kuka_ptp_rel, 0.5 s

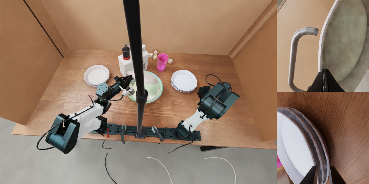R joints -42 96 45 -15 -38 38, 313 -407 67, 65 21 -74, -70 -21 -68, 16. L joints -23 53 10 52 23 72, 262 79 260, 70 -70 14, -9 -29 -95, 3. Camera -187 6 878, 49 3 -87, 7 -100 1

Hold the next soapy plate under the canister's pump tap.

R: PTP_REL {A1 -0.12, A2 0.24, A3 -0.07, A4 0.08, A5 -0.03, A6 -0.14}
R: GRIP(15.7)
L: PTP_REL {A1 0.23, A2 -0.54, A3 0.37, A4 -0.85, A5 0.73, A6 0.68}
L: GRIP(0.0)
